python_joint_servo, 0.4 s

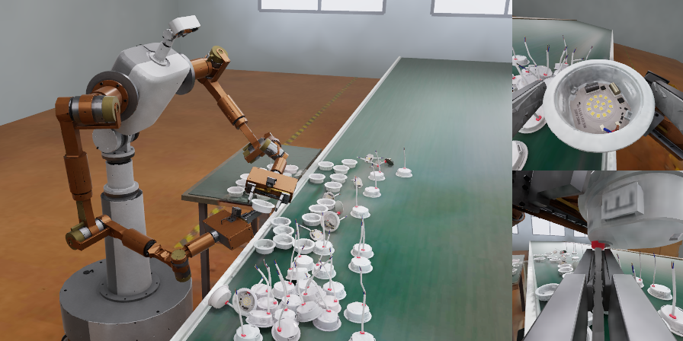R joints 128 -97 -57 -84 103 72 -104, 454 -219 167, 56 80 24, 82 -58 3, 3. L joints 5 93 -37 -68 -76 26 26, 477 -217 202, 9 -97 -20, -97 -13 21, 80. Camera 991 -1671 874, -33 88 -34, 94 35 0
right.servo_j([2.232, -1.689, -1.001, -1.460, 1.796, 1.251, -1.810])
right.gripper.move(0.003)
left.servo_j([0.088, 1.626, -0.642, -1.189, -1.328, 0.457, 0.451])
left.gripper.move(0.080)

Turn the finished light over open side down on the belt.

right.servo_j([2.231, -1.686, -0.998, -1.461, 1.797, 1.253, -1.810])
right.gripper.move(0.001)
left.servo_j([0.099, 1.603, -0.645, -1.225, -1.313, 0.466, 0.428])
left.gripper.move(0.084)
